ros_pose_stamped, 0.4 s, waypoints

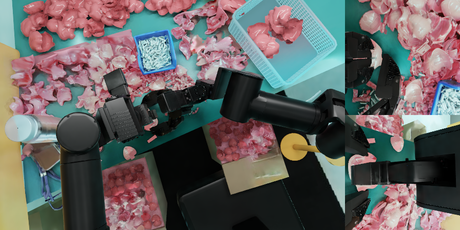R 530 218 14, 3 80 -60, 100 -4 0, 65. L 532 213 29, 3 -14 -99, -3 -99 14, 3. Camera 452 155 752, 8 -3 -100, -40 -91 0
right_pose: {position: {x: 0.5298, y: 0.2178, z: 0.0142}, orientation: {x: -0.644, y: -0.621, z: -0.321, w: 0.311}}
right_gripper: {position: 0.0650}
left_pose: {position: {x: 0.5316, y: 0.2135, z: 0.0286}, orientation: {x: 0.997, y: -0.016, z: 0.014, w: 0.068}}
left_gripper: {position: 0.0025}

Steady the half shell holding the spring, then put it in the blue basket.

right_pose: {position: {x: 0.5299, y: 0.2176, z: 0.0138}, orientation: {x: -0.644, y: -0.621, z: -0.321, w: 0.311}}
right_gripper: {position: 0.0544}
left_pose: {position: {x: 0.5326, y: 0.2135, z: 0.0260}, orientation: {x: 0.997, y: -0.016, z: 0.015, w: 0.070}}
left_gripper: {position: 0.0000}
